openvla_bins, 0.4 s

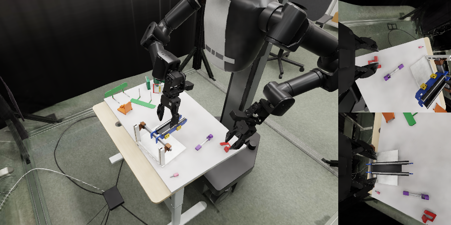R -17 58 1103, -17 82 55, 69 50 -53, 69. L 305 166 1120, -45 71 54, -23 -68 70, 43. Camera 964, 0 -72 -70

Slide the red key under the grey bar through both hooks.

128 128 128 128 128 128 190 134 129 137 127 115 119 120
